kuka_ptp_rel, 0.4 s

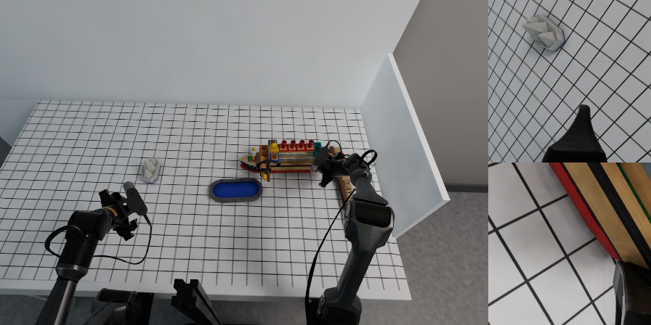R joints -13 119 -82 34 38 -96, 488 -323 39, 42 28 -86, 82 -52 24, 0. L joints -4 52 -48 6 59 52, 229 299 201, 53 1 -85, -72 -53 -45, 62. Camera -101 -35 988, 54 0 -84, 3 -100 2

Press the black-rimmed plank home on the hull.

R: PTP_REL {A1 -0.15, A2 0.74, A3 -1.44, A4 -0.40, A5 0.94, A6 -0.50}
